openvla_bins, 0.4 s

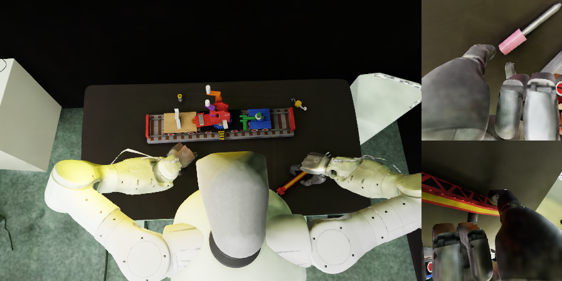R 357 149 1300, -27 50 82, 59 76 -28, 31, tips -32 -76 200, -28 -112 199, -15 -76 99, 4 -80 92, 22 -87 79. L -99 93 1306, -7 28 96, 46 -84 28, 28, tips -34 86 194, -32 121 194, -12 79 97, 5 80 91, 24 86 80. Camera 1301, -1 -32 -95

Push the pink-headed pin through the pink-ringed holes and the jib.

128 128 128 128 128 128 10 131 120 124 130 133 126 128 128 128 128 128 128 128 128 128 128 128 128 128 128 128 80 128 128 128 128 128 128 128 128 128 128 128 128 128 128 128
